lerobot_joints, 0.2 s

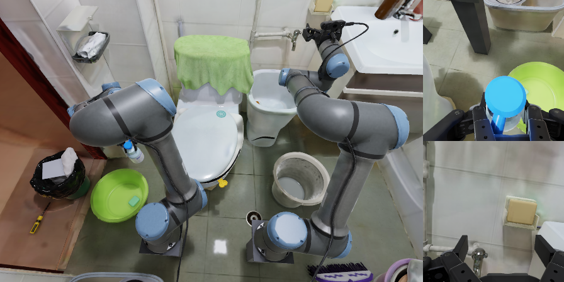R joints -95 -122 -82 24 97 -10, 834 -401 873, 100 4 2, 4 -99 15, 87. L joints -49 -110 -105 -90 102 204, 359 441 468, -55 -20 -81, -24 97 -7, 42. Camera -179 28 1376, 56 2 -83, 6 -100 2
{"right_j1.pos": -94.9, "right_j2.pos": -121.5, "right_j3.pos": -81.7, "right_j4.pos": 24.5, "right_j5.pos": 97.5, "right_j6.pos": -9.6, "right_grip.pos": 100, "left_j1.pos": -48.7, "left_j2.pos": -109.8, "left_j3.pos": -104.6, "left_j4.pos": -89.5, "left_j5.pos": 102.2, "left_j6.pos": 204.0, "left_grip.pos": 47}

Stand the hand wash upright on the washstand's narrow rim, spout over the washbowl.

{"right_j1.pos": -92.5, "right_j2.pos": -116.3, "right_j3.pos": -93.6, "right_j4.pos": 32.5, "right_j5.pos": 96.7, "right_j6.pos": -13.9, "right_grip.pos": 100, "left_j1.pos": -55.1, "left_j2.pos": -105.1, "left_j3.pos": -101.0, "left_j4.pos": -95.3, "left_j5.pos": 99.3, "left_j6.pos": 202.9, "left_grip.pos": 2}
